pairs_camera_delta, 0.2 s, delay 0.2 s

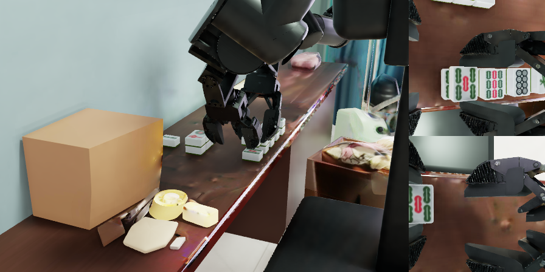R 121 5 1204, -20 97 -11, -92 -14 37, 45. L 75 21 1158, 20 67 71, 91 14 -38, 61. Camera 478, 0 -94 -35

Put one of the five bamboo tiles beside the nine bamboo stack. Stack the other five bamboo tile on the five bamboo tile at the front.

R: position x=+4 y=+16 z=+1 rotation rx=+0.0 ry=+0.3 rz=-0.1 grip=+17 | L: position x=-37 y=-13 z=+17 rotation rx=+0.1 ry=-0.7 rz=+0.2 grip=+1
